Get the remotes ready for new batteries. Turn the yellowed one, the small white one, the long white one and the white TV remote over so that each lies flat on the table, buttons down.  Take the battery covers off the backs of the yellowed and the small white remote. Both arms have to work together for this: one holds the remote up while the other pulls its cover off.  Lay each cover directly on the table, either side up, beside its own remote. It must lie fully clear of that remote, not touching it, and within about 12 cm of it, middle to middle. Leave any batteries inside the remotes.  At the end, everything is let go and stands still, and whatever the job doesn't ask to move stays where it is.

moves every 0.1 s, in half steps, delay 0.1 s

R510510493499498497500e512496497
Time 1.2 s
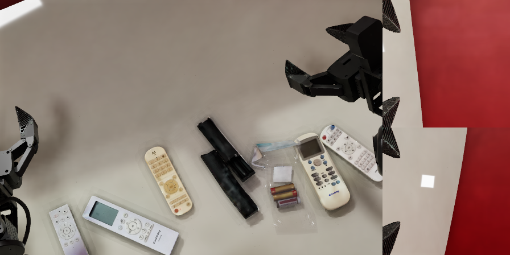C575 R547750359449558563578500563094e589709234 L407752332477527594597499524095e453713193

R536536472491496490500e548486491
R572570442483492479500e591470483
R602592414477488472500e623448480
R622602393471484467500e639426483
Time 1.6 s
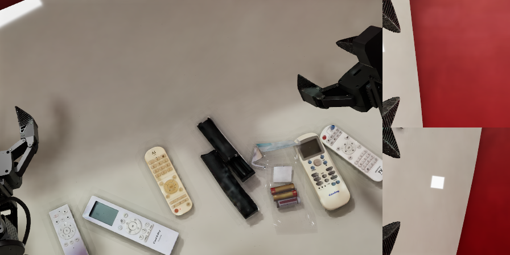C575 R559760350453569555575498566094e602703233 L407752332477527594597499524095e453713193

R632600377466482463500e639408494
R631588374464482462500e624398507
R617570381466482467500e602400517
R595548404472484474500e572418521
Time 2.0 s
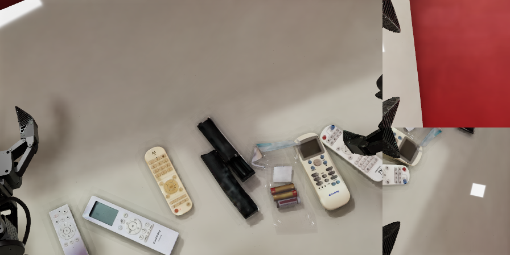C575 R582777326465588532566499575094e624688233 L407752332477527594597499524095e453713193

R563528438481490483500e541446516
R527512473492496492500e516476507
R509506491
R502504496
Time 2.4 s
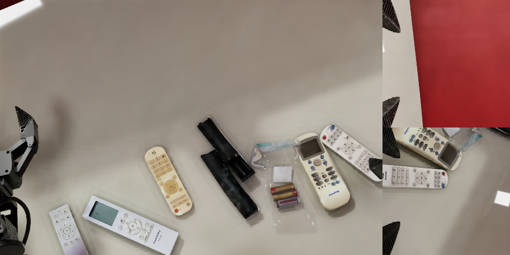C575 R590780319470593523563500578094e632679235 L407752332477527594597499524095e453713193

R502502496
hold
hold
hold
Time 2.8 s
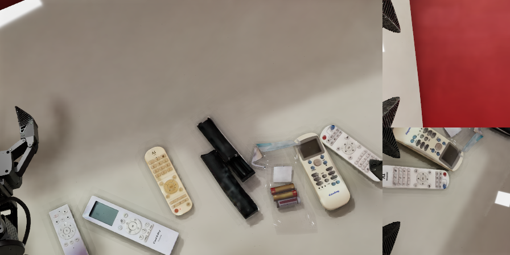C575 R590780318471593523563500578094e632679235 L407752332477527594597499524095e453713193

hold
R479514488500502500461
R461526478500504500461
R463522479499502502466
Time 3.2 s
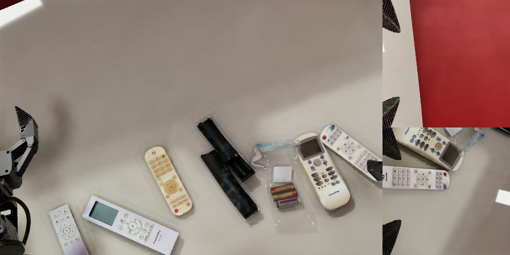C575 R587783316472593524564500577075e631681235 L407752332477527594597499524095e453713193

R478522495500500500481
R489528504500500500495
R493522501
R497520503
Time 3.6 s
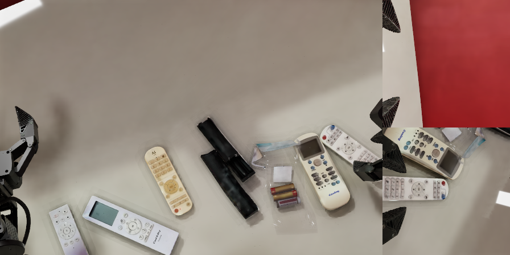C575 R584788315471593523564501577056e628684235 L407752332477527594597499524095e453713193

R496522505
R497522503
R497512503
R498510504
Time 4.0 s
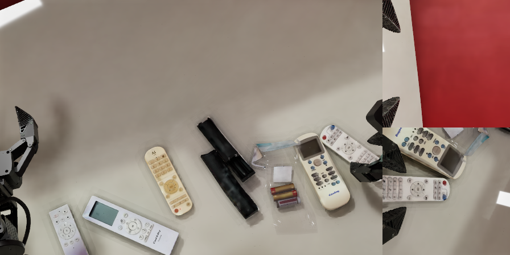C575 R584791315471593523564501577056e627685235 L407752332477527594597499524095e453713193

R498512504
R498516504
R497516503
R497514503
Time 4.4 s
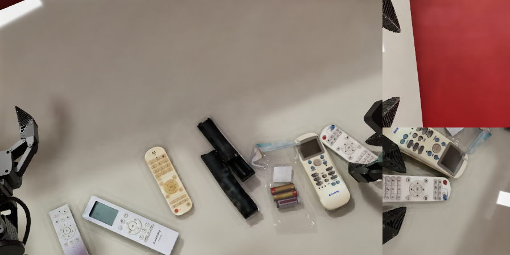C575 R583794316471593523564501577056e626686236 L407752332477527594597499524095e453713193

R497508503
hold
hold
hold
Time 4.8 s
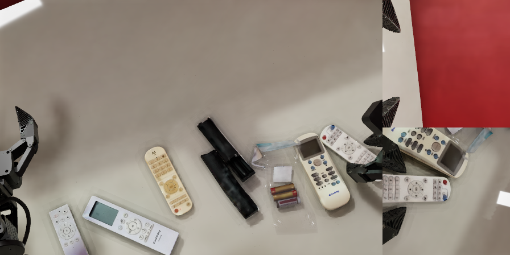C575 R583795316471593523564501577056e626687236 L407752332477527594597499524095e453713193

hold
R500500500503500499460 L500500500500500500477
R500500500503500499460 L500500500500500500477
R499500497500500500460 L500500500500500500480
R501498498500502500460 L500500500500500500490
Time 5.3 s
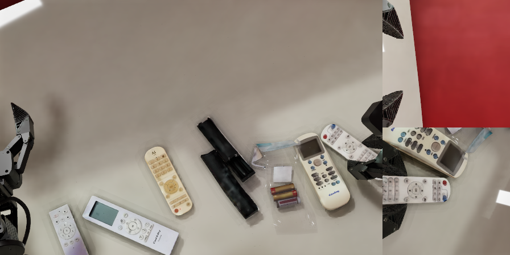C575 R583795316471593524564500577044e626687236 L407752332477527594597499524073e453713193

R501496498500500500460
R500496500500500500460
hold
hold
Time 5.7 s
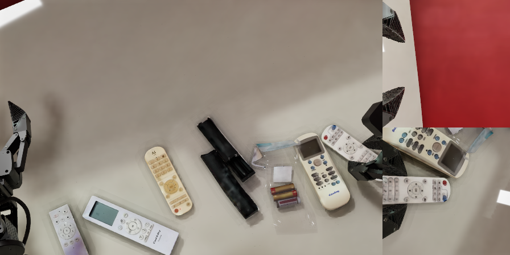C575 R583795316472593524564500577044e626687235 L407752332477527594597499524072e453713193

R497466503 L523500488499504488500
R495436502499500502490 L546498477497508477500
R498438505 L542496475498508479500e480494461
R477452497494502508490 L543496473496508479500e469492458
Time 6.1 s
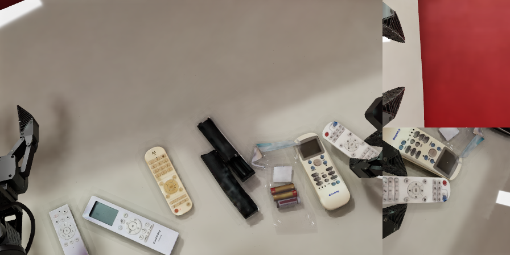C575 R583786316471593524564501576044e627685235 L414752329485530594597487520072e453712189

R455456489487506518490 L552502471495512478500
R455462498490504517490 L547498477497510481500
R450470500490504517490 L545498474496508479500
R437474494486506522490 L549496469497508472500e479490464
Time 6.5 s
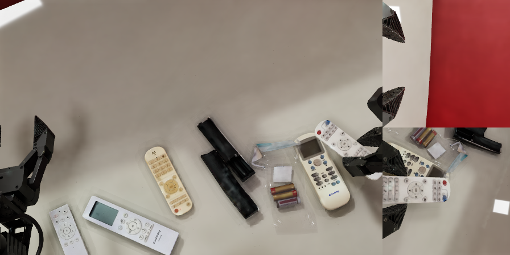C575 R574779313461591515566516573044e627685236 L424752324497535594595472514072e450711182

R448478499489506519490 L537496475498508479500e470488469
R449478501489506519490 L541504472495510482500
R439476495484508521490 L555500470496510474500
R449480497488506517490 L540498474497508481500
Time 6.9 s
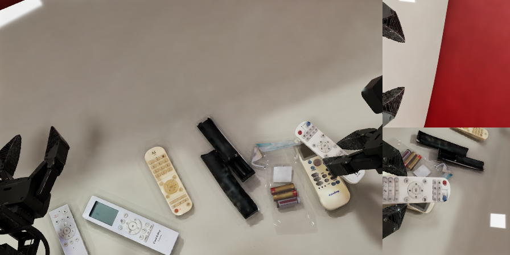C575 R562775311448585508566534567044e624689238 L434751319509536593589455508072e447710177

R448480499489506519490 L536498474496508480500e486490478
R439478490485508524490 L544494469496510474500e482490477
R450482495487506518490 L534500473497508481500
R448480499487506518490 L535502472496508479500
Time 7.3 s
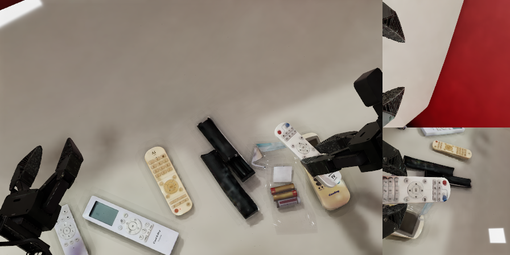C575 R551771309437578503562549561044e619693240 L442751314520535591581442504072e446708173

R437478494486508522490 L541498466496510474500
R446482493487506518490 L528498471497506481500
R446480493487506520490 L528498471496506480500
R437476494485506524490 L537496466496510474500e486490483
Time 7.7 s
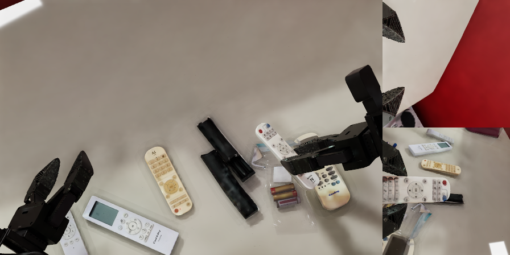C575 R540767307427568498557563553044e614697241 L450750308532533589570429502072e446707170

R448482494487506518490 L526498472498508479500e484490486
R446482493487506518490 L525506468496508480500
R436476491483508523490e474516508 L537502462494510473500
R448480494487506518490e483510508 L523504469496508480500
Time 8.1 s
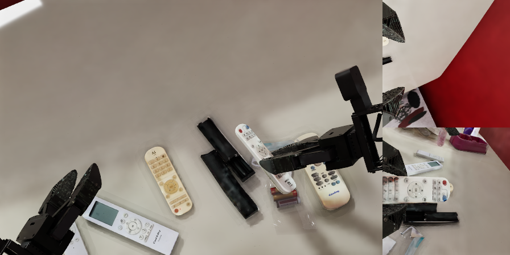C575 R528762305417555495548577542044e608701242 L458749301543528586556417498072e444706168

R452484494488504517490 L519504467496508480500
R439478490483506523490 L526500461496510474500
R445480491487506520490 L519504467496506480500
R445480491487506518490 L519504467496506480500
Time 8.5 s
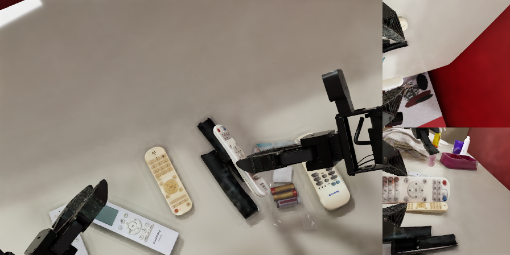C575 R518759303410544494539586533044e603704243 L463749295552523582543410498072e443705166

R437476489483506523490e472512503 L524498460496510474500
R448480494487506520490e484506506 L517504466496508480500
R450486493486506516490 L517504466496508479500
R439480488484506521490 L525500459495510472500
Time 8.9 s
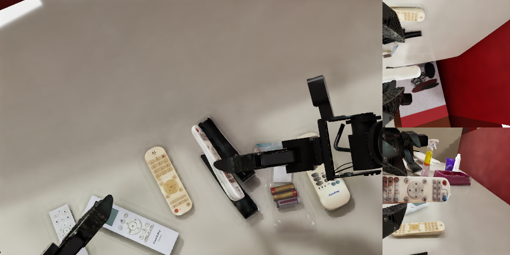C575 R507755301405530494528593522044e598706243 L467747288561514578527404496072e442704165

R447480492487506520490 L519504467494508480500
R447480492485506519490e483506503 L522502470496508480500
R436476491483506523490e482506505 L531498466496510474500
R451488487486504516490 L526502470496508479500
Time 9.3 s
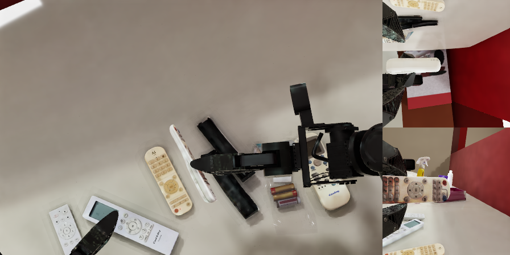C575 R495751300401514496514598510044e592708242 L473747281567505574509400498072e441704166

R450482489487506518490 L537502501498506486500
R443478490486506522490 L553500524497504488500
R446480489485504519490e480504504 L553496528498504490500
R471488496493502510490e504498511 L539498526
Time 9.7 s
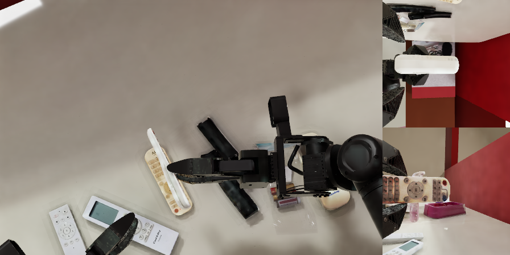C575 R484746298400500500500600500044e588710242 L481747283570501571501400500072e443706169

R495504496 L529500528
L526498525
L515500515
L512500512
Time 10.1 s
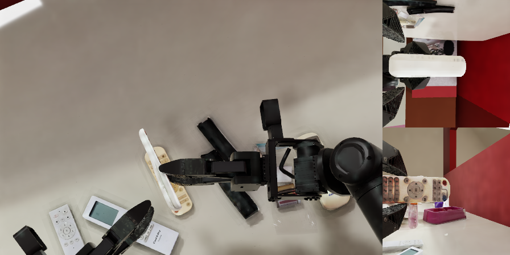C575 R484747297400500499500600500044e588709243 L486747287570500571500400500072e446708172

Re519494511 L512502512
Re523492512 L514502513
R502508495 L512502512
R500500500 L512500512
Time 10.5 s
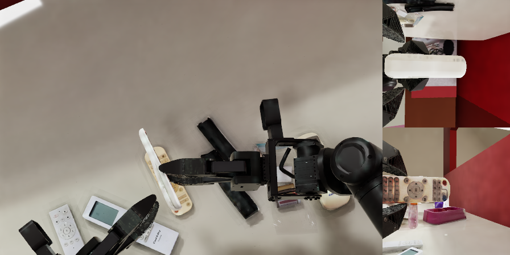C575 R484747297400500499500600500044e590709244 L488747289570500571500400500072e447709174

L512500512
L510502511e490500507
Re516494509 L506502507e489498504
Re514494508 L503504499
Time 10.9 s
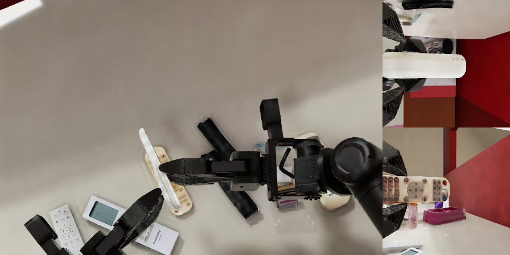C575 R484746298400499500499600500044e591708244 L490747291570500571500400500072e447709175

R501504498
hold
hold
hold
hold
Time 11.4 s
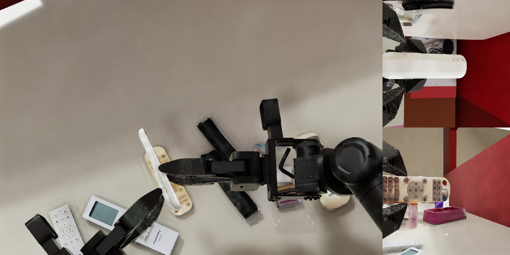C575 R484747297400500499500600500044e592708245 L490747291570500571500400500072e446709175

L503500499500500500460
L505498498500500500460
L505498498500500500460
L503498499501500498460
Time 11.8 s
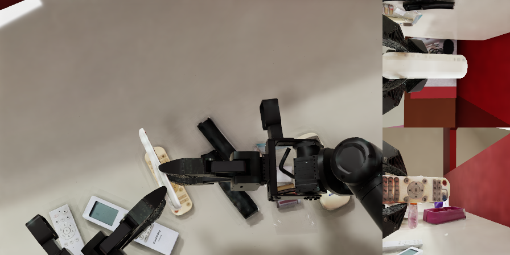C575 R484747297400500499500600500044e592708245 L490747291570500571500400500043e446709175

L503500499501500498460
L503500499500500500460
L502498501500500500460
L502498501
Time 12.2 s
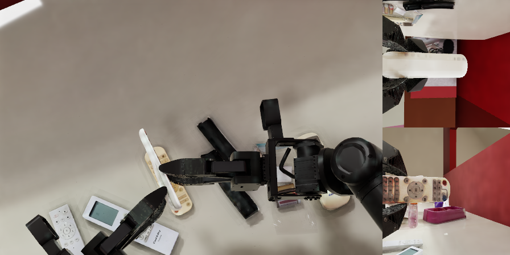C575 R484747297400500499500600500044e592708245 L490747291570500571500400500043e446709175

hold
hold
R500498500500500500531
R500498500500500500531
R500500500500500500527
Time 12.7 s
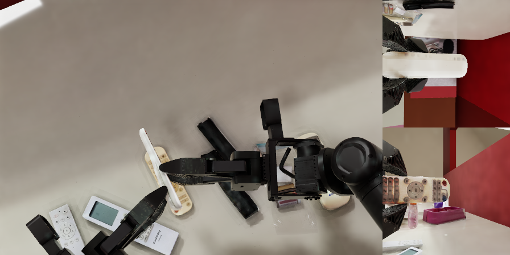C575 R484746298400499499499600500061e592708245 L491747291570500571500400500043e447709175

R503506499499500497513
R503506499
hold
hold
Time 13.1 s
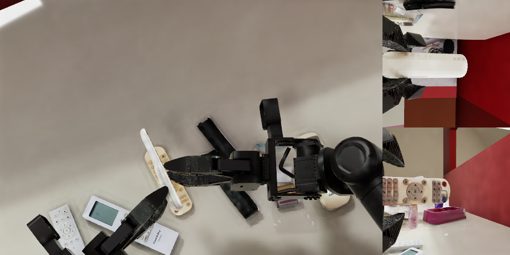C575 R484747297400500499500600500073e593708245 L491747291570500571500400500043e445708174

hold
R526504501501500498500 L470504493498500504490
R550504500502500495500 L441508485499500508490
R560508503503500493500 L430508486498500510490
R536516503507500484500 L446518502493502521490
R514524504511500474500 L458530521488504532490
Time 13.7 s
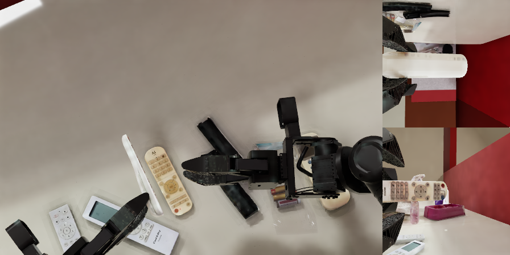C575 R493749298400507499507600503073e598706244 L480750289571510570509401504043e440707174

R499520502514498473500 L463526529489504535490
R497522503515498472500 L464524532491504535490
R494520504517498472500 L466524531491506535490
R492518503516498474500 L465524530490506537490
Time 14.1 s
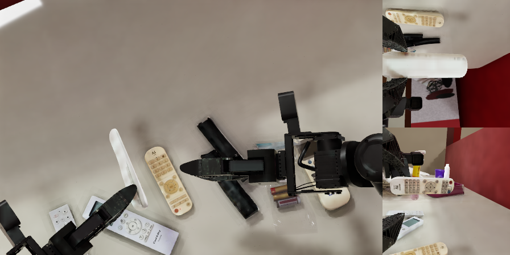C575 R492754299404528500528595514073e599706242 L473757294568534565535407512043e436706179

R491520505514500473500 L463524529488506536490
R491520505514500473500 L464524528489506535490
R492520503514498473500 L457524527491504535490
R490520502514498473500 L454526523489504535490
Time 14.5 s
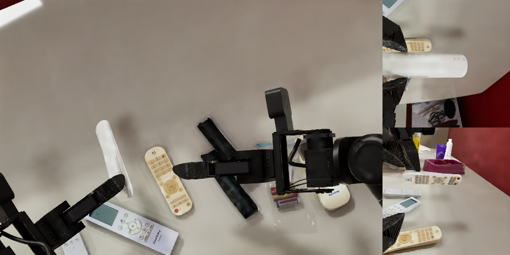C575 R491760300412547504547585523073e597707241 L465764299557557559559421519043e432706187

R488518503514498473500 L449526521489506535490
R488516503516498474500 L442528522489506535490
R487516505516498474500e491502511 L436528520488506536490
R488518503514498473500e491502516 L435528517488506536490
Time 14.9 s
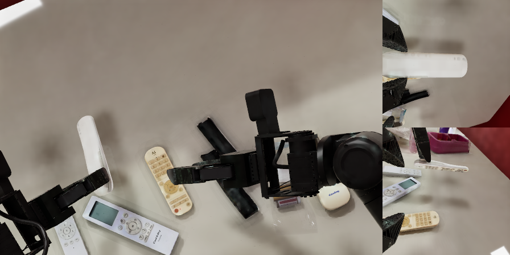C575 R490765301424564510564571531073e594708241 L453771302542575551578441522043e429704195

R489518504514496473500 L434526515489504535490
R489516506515498476500 L433526512488504532490
R486506502508498486500 L455516508493504521490
R487506499508498486500 L452516509493502521490
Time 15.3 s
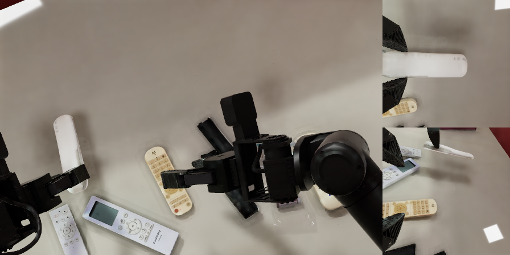C575 R489769302435575515574556537073e591708243 L441775305526586544589461523043e426702202

R493514506512500479500e487502518 L438526505490504526490
R488510501509498484500e495500522 L451518507493504521490e480482524
R490512502509496484500 L451516507493502521490
R497520507512498477500 L435524504490502528490
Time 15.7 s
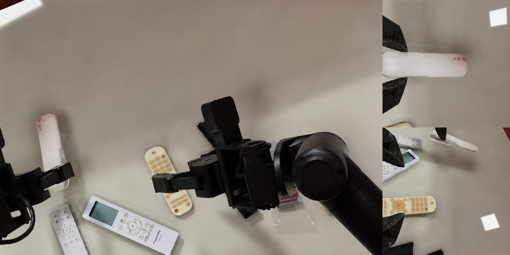C575 R489772303447582520581542541073e588709245 L431780305512592538595477523043e423699207

R491512500507498484500 L449518506492502523490
R487510501507498485500 L460522506494504519490
R493514506511500481500e485500524 L459532504492504518490
R488510501509498484500e488498527 L463530505493502516490
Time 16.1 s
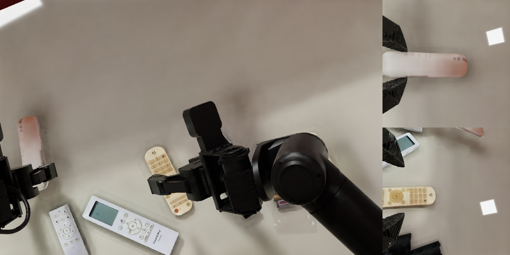C575 R488775304458587526586528543073e584710247 L420785306498595532597495522043e423697212

R496508500504496491500 L482516507496500509490
R498508504505500489500 L496518505
R498510504508500486500 L497524501
R489508500507498490500e490498522 L499526497
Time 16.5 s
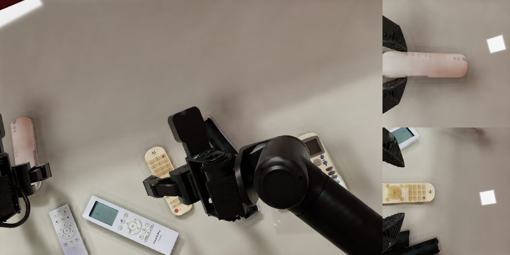C575 R487777304466589530587518545073e581710251 L417789306494595531598499522043e423697215

R493508501504498491500e496494529 L500522500499500502490
R500508504505498489500 L499518502
R500504504503500493500 L502512501
R495506502506500492500 L498510499
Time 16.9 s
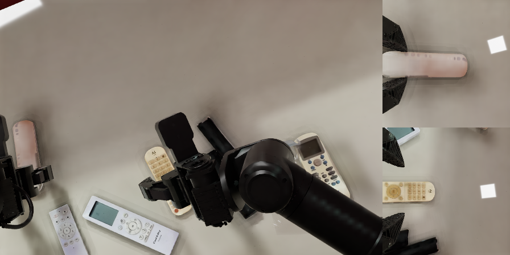C575 R487778304471590532588512546073e579709254 L417793306493595531598500522043e424697216

R496512505508498486500e482496520 L499512502
R491514500507498484500e477496527 L500514500
R495508506508498488500 L502510501
R495502502 L502508496
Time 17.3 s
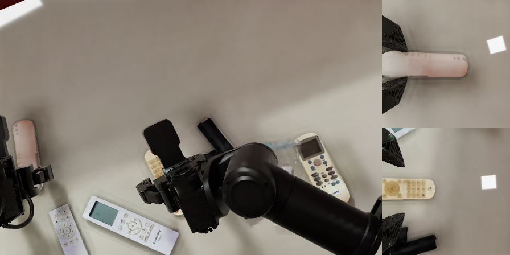C575 R486781305480591537588501547073e576709256 L417794307493595531598500522043e424697216

L502508495
L502508495
L502508495
L502508495
L502508495
L503508493
L503508493
L503508493
L503508493
L503508493
L503508493
L503508493
R500500500500500500487 L503508493498500499521
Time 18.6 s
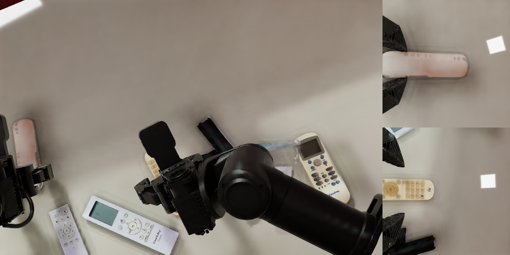C575 R486781305480591537588501547073e575709256 L417794307493595532598500522043e424697217

R500500500500500500487 L503508493498500499521
R500500500500500500490 L502508495498500499518
L500502500500500500508
hold
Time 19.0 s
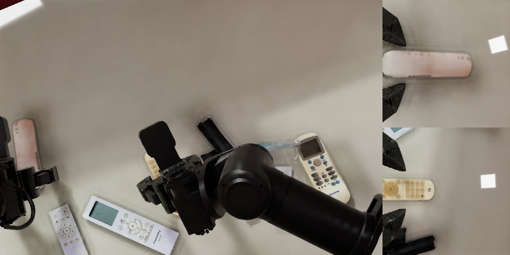C575 R486781305480591537588501547062e575709256 L417795306494595531598500522062e424697216

hold
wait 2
R495526506 L500472500
R491554511 L500448500
R492550508 L495438496
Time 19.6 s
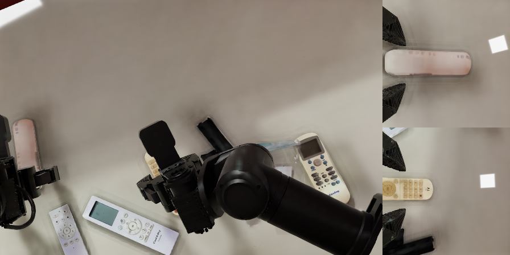C575 R486786307480590538588500547062e574709257 L418790306494595530598500521062e424697215

R494532504 L496446489
R494522504e495494522 L499458488
R496512500e499494522 L499478493
R498508504 L499482493
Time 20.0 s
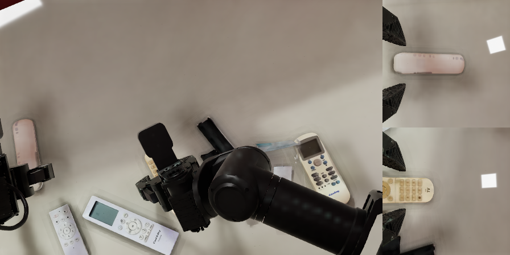C575 R485791307480591537588500547062e573708259 L418782305494595531598500521062e422697213

R497508503 L499480488
R497510501 L497478492e481490489
R496508500 L497482492e478486490
R496506500e498494519 L492486492
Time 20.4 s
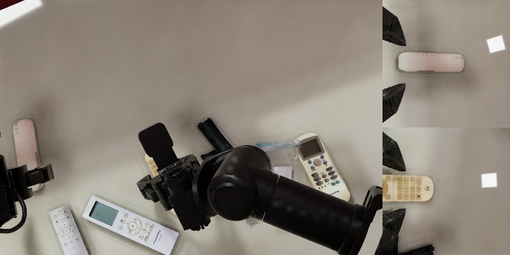C575 R485793308480591537588500547062e573708261 L418778303494595531598499522062e420696211

R494506499e500492520 L498486495
R500506504 L499486493
R499506502 L499486493
R498504499 L498490495e483488494
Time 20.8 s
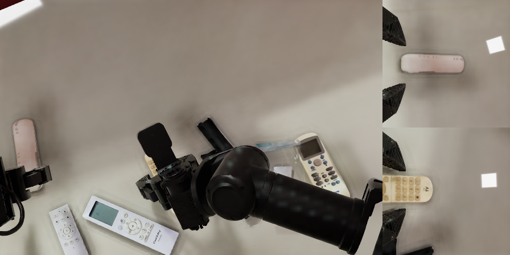C575 R484794309480591537588500547062e573707263 L418775302494595531598500522062e419695210

L496496498e484488497
R496500498 L493500497
R496500498
hold
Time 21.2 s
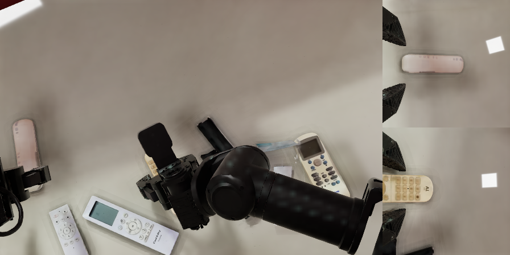C575 R484795308480591537588500547062e573707263 L418775302493595531598500522062e417694210

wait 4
R500500500500502500460 L500502500500500500484
R500500500500502500460 L500500500500500500484
R501500498499500497460 L500500500500500500487
R503500499499500497460 L500500500500500500494
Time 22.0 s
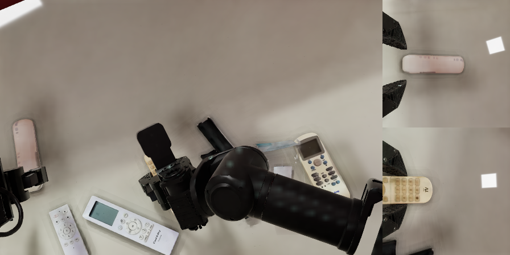C575 R484795308480591537588500547043e572707263 L418775302493595531598500522048e417694209

R502500501500500500460
R502500501500500500460
hold
hold
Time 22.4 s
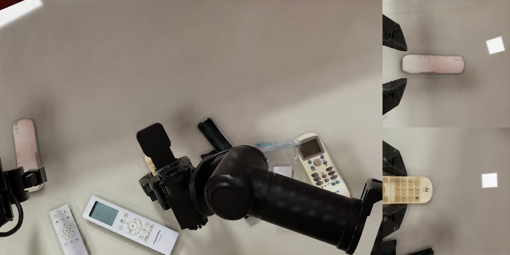C575 R484795308480591537589500547043e573707263 L418775302493595531598500522046e417694209

R501470498 L519494497503500488500
R501440498499500502490 L539486496508498477500
R494436504 L534484498510496478500
R497444501494502517490 L541484496510496474500
R497444492487502529490 L554480496510496467500
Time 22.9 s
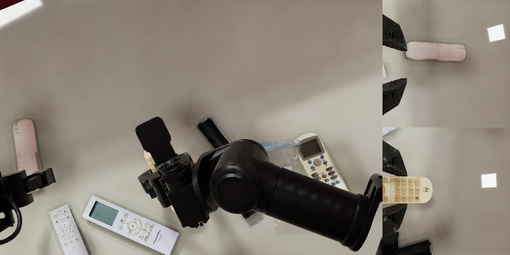C575 R483783307476591535588506546043e577706263 L427772301510593536596481523046e416695204

R507456494485502533490 L558478493511496465500e491498461
R506468496485502535490 L558478493513496466500e492498459
R510474493484504532490 L553480489512496468500
R510474493485504533490 L556480488511496465500
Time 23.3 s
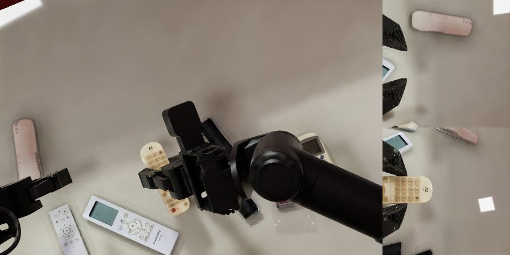C575 R483775306454585525584533543043e589705262 L440767300531584545587456522046e416695197

R506472492485502535490 L551478490511496465500
R509476491484502532490 L547478488511496465500
R508474492484504532490 L543478486511496465500
R506474492484504532490 L540480485511494465500
